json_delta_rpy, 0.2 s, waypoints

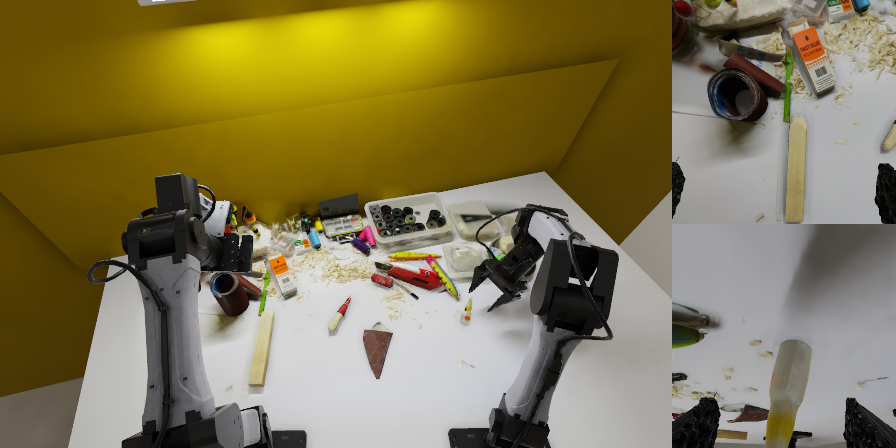R 308 -282 66, -25 47 -85, -88 -48 -1, 62. L 275 295 307, 49 0 -87, -1 -100 0, 94. Camera -126 62 855, 66 2 -75, -1 -100 -3

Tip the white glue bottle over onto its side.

{"right": {"position": {"x": -19.0, "y": 20.4, "z": -23.3}, "rotation": {"roll": 0.7, "pitch": 1.9, "yaw": 0.2}, "grip": 0.65}}
